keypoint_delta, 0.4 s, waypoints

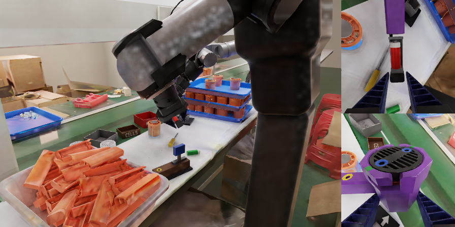R -39 325 1095, -73 68 -10, -37 -26 89, 68. L 32 361 880, 29 80 52, 86 -45 22, 37. Camera 439, 0 34 94, 100 1 0

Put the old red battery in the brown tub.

R500500500485489537515511463 L495489498503497501495501499
